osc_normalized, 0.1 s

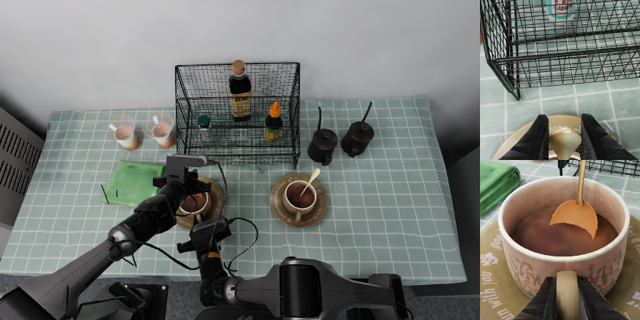R 213 147 53, 86 28 -42, 31 -95 1, 11. L 313 159 150, 69 -11 -72, -15 -99 1, 16. Camera 0 -2 873, 43 3 -90, -2 -100 -5

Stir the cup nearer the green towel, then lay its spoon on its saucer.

[0.000, 0.000, 0.000, 0.000, 0.000, 0.000, 1.00, -0.025, 0.012, 0.007, 0.005, 0.002, 0.000, 1.00]
